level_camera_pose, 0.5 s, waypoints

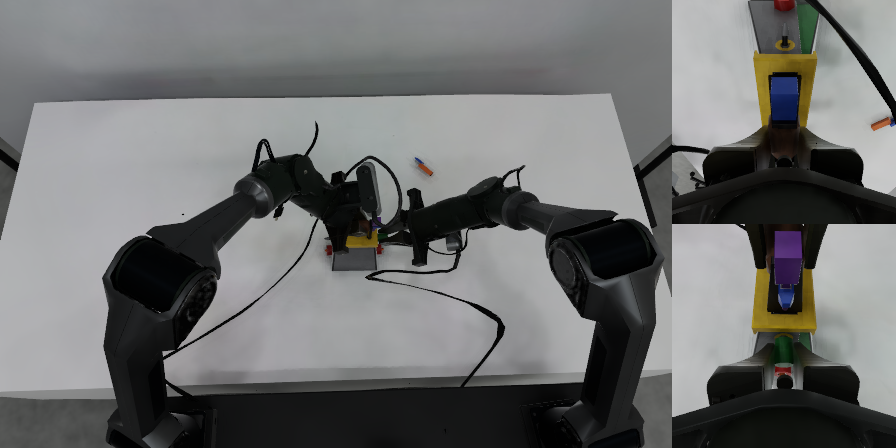R 81 867 327, -72 70 1, -1 -2 100, 15. L 27 804 326, 49 87 1, -2 0 100, 22. Camera 954, -2 93 38, 100 2 0
R520717332428570501499498600015 L507701331549587501498500600022

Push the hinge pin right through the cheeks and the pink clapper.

R522717332429571498499501600000 L507704330548588498498503600000
